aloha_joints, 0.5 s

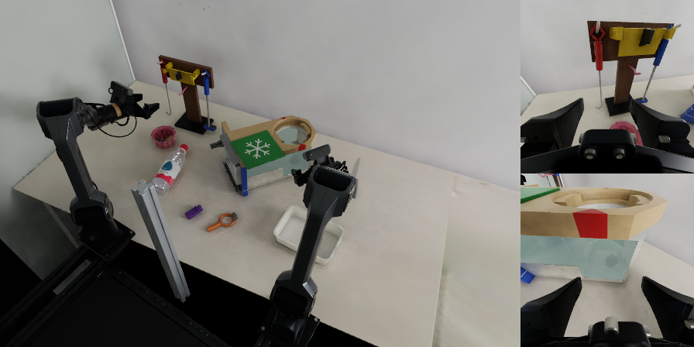R joints -3 121 -65 -82 -45 44, 476 -172 75, 56 65 -52, 77 -64 1, 99. L joints 42 109 -55 68 -49 -39, 458 435 171, 93 -19 -30, -20 -98 -1, 77. Camera -352 -370 993, 60 27 -75, 41 -91 0
[0.739, 1.903, -0.957, 1.186, -0.855, -0.683, 0.77, -0.058, 2.109, -1.127, -1.426, -0.782, 0.776, 0.99]

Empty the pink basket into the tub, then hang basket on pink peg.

[0.917, 2.137, -0.996, 1.511, -1.123, -0.556, 0.98, -0.058, 2.109, -1.127, -1.426, -0.782, 0.776, 1.00]
